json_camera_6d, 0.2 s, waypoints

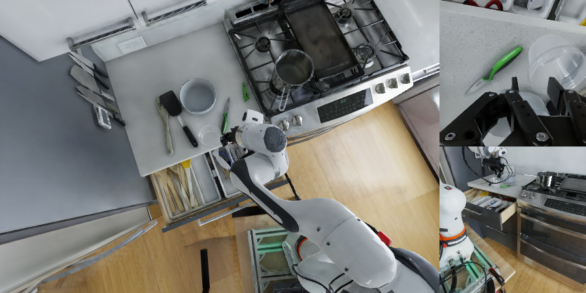R 37 -56 907, -31 -14 94, -83 52 -20, 40. Camera 1017, -1 -18 -98
{"arm": {"position": [0.037, -0.056, 0.907], "rotation": [0.464, 0.841, 0.278, -0.829, 0.523, -0.199], "gripper": 0.040}}

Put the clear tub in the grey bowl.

{"arm": {"position": [0.005, -0.068, 0.914], "rotation": [0.461, 0.819, 0.341, -0.807, 0.547, -0.223], "gripper": 0.040}}
